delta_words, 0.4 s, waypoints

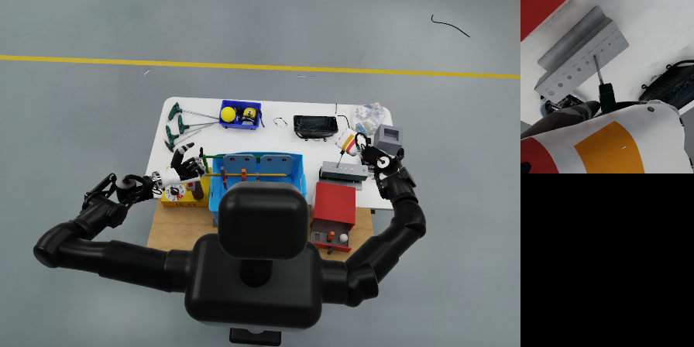R 357 1058 722, -1 98 22, -71 -16 69, 15, tips -40 131 183, -44 170 202, -47 126 145, -65 132 133, -87 137 128. L -196 865 597, 38 -37 85, 58 81 9, 32, tips 36 104 197, 39 171 208, 41 119 149, 61 124 139, 84 127 136. Camera 1284, 1 87 50, 100 -2 0

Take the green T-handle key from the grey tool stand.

R right 1 up 52 away 2 tipaway 1 close 15t500500500i500500500l500500500 L right 0 tipaway 0 open 6t500501500i500499500
